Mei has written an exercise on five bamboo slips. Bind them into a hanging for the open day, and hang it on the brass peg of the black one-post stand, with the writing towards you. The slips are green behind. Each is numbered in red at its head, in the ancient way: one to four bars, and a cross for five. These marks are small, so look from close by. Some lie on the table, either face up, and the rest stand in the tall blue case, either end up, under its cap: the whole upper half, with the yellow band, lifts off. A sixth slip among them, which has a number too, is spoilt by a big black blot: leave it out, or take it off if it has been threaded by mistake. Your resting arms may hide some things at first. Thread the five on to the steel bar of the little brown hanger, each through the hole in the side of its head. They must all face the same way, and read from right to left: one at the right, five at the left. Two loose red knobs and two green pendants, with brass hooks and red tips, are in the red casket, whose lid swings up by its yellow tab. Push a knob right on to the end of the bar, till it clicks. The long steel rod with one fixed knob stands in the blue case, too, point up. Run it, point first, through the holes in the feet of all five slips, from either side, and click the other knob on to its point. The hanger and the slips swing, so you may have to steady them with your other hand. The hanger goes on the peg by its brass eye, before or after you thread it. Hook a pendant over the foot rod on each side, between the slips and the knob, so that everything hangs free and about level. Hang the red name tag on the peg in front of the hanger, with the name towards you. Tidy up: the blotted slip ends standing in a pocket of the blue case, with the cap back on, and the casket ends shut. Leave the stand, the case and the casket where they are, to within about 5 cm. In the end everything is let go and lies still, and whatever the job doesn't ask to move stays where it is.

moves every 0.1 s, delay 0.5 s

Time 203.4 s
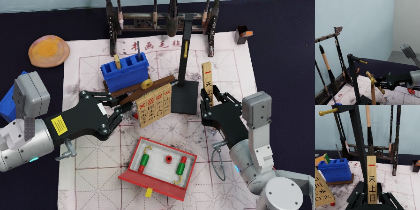C566 R526669334463518591593507536018e622626256 L489643315584522549551501414008e388594225

R492499495504499501490
R493498496502499501490
R493498496502499501490
R494498497503499500490
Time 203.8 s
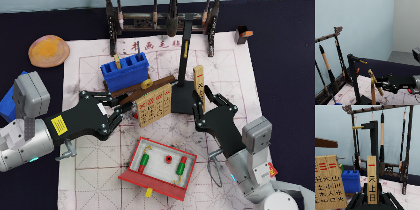C566 R520663331454493588589502546018e620630255 L489643315584522549551501414008e388594225

R494499496503499500490
R495499497
R497500498
hold
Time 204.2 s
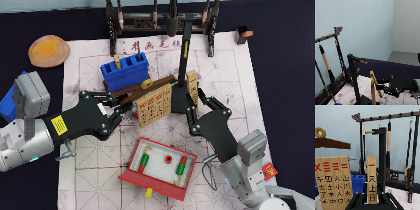C566 R517662329451486586587500549018e618633255 L489643315584522549551501414008e388594225

hold
hold
R497501499500499500490
R495502499499498500490
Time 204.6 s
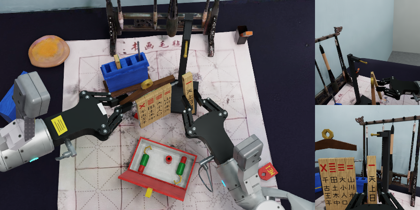C566 R515661327451483585587498550018e617634255 L489643315584522549551501414008e388594225

R493502498
R493500497
R491500496
R490500494
R489501493
R490501494
